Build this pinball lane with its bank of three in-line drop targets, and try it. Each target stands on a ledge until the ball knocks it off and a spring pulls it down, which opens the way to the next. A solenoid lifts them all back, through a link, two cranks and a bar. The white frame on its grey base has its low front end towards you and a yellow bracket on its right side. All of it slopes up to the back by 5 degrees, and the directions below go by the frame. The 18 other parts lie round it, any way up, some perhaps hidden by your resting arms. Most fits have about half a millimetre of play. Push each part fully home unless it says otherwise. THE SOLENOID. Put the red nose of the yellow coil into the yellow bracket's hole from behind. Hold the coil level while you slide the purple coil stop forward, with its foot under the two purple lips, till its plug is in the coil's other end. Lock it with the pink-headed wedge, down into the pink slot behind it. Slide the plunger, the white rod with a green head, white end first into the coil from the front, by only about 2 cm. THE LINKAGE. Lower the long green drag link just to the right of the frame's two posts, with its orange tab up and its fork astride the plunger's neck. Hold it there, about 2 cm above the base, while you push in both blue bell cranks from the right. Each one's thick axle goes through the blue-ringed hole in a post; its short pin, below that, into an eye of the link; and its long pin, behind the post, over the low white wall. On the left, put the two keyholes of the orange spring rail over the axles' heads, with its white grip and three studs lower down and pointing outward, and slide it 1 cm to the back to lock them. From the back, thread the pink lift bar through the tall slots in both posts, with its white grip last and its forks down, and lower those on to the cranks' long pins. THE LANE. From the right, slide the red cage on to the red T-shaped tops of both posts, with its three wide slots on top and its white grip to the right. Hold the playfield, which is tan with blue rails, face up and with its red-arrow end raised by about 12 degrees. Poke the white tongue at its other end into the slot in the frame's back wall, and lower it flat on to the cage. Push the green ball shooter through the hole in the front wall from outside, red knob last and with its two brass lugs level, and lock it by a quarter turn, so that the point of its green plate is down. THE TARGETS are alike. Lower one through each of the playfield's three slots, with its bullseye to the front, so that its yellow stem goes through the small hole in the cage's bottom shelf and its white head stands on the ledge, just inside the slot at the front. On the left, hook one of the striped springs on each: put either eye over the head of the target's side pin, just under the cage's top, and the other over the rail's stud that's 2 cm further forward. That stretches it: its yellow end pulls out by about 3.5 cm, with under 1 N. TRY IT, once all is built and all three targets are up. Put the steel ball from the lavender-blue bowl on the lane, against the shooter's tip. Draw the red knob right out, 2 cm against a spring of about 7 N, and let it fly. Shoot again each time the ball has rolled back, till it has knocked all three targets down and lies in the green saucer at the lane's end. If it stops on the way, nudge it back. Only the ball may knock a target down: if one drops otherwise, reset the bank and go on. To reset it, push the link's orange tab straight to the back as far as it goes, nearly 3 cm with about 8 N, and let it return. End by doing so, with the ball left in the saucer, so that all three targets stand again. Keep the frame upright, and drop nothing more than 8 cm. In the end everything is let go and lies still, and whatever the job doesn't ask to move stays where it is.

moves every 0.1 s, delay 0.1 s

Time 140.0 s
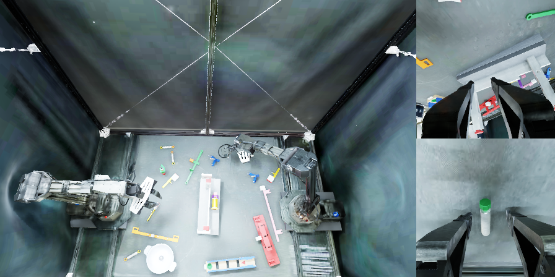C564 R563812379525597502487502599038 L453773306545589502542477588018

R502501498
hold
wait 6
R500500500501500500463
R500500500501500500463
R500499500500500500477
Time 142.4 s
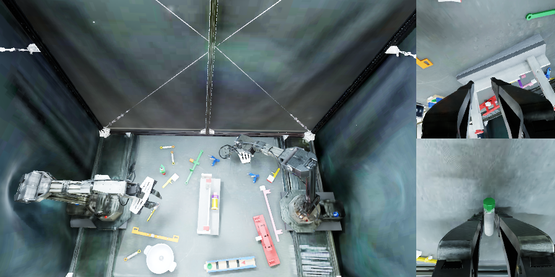C564 R565813378527596500488503599011 L453773306545589502542477588018

R496465498
R497464486500499501491
R498469474498498499491
R498475469498497498491
R502480464497497497491
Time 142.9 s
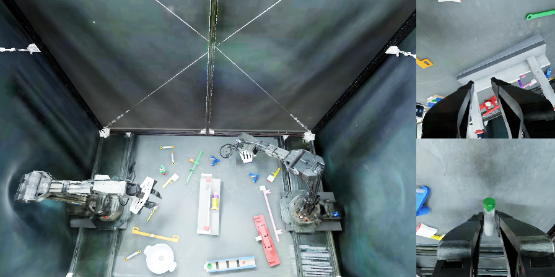C564 R565801373529596499488505599011 L453773306545589502542477588018

R506481462497498496491
R508481460497498496491
R509482459497497495491
R510483459498496495491
R512484459498497494491
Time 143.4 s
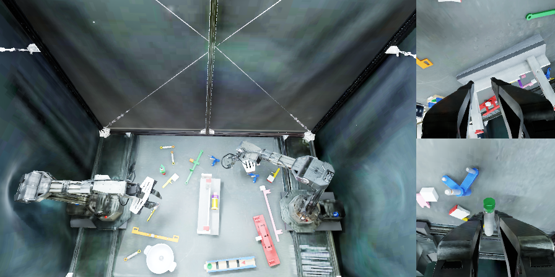C564 R568793355536593496485510598011 L453773306545589502542477588018

R511488461503493493491
R510492462508489491491
R501498474513485493491
R493504486516484496491
R488507494517484499491
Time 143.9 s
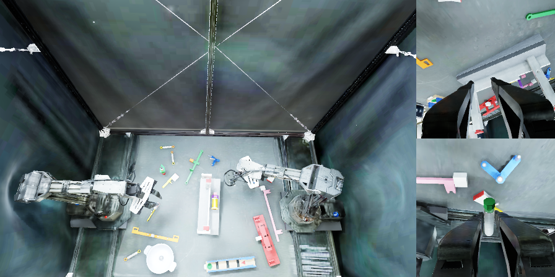C564 R571790342544589510474502597011 L453773306545589502542477588018

R484507497517484500491
R481507496516483502491
R479508494515482502491
R478508491514481503491
R476508490513481504491
